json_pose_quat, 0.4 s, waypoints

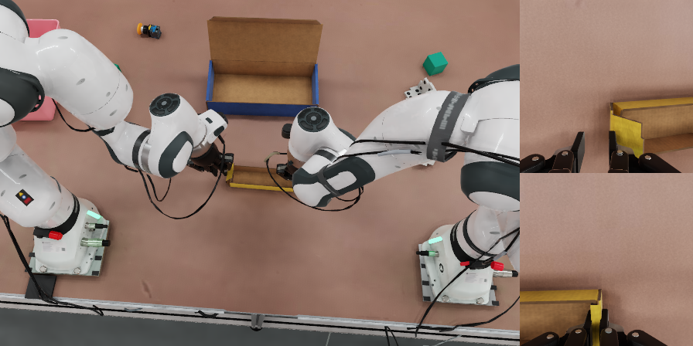R 172 -91 21, 0 -1 -100, -1 -100 1, 10. L 174 133 47, 0 -27 -96, 0 -96 27, 26. Camera -302 3 1166, 39 1 -92, 7 -100 2
{"right": {"position": [0.172, -0.091, 0.021], "rotation": [0.004, 1.000, -0.006, -0.001], "gripper": 0.010}, "left": {"position": [0.174, 0.133, 0.047], "rotation": [0.139, 0.990, -0.002, -0.001], "gripper": 0.026}}

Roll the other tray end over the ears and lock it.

{"right": {"position": [0.172, -0.091, 0.020], "rotation": [0.003, 1.000, -0.010, 0.000], "gripper": 0.000}, "left": {"position": [0.175, 0.129, 0.044], "rotation": [0.141, 0.990, -0.003, -0.001], "gripper": 0.033}}
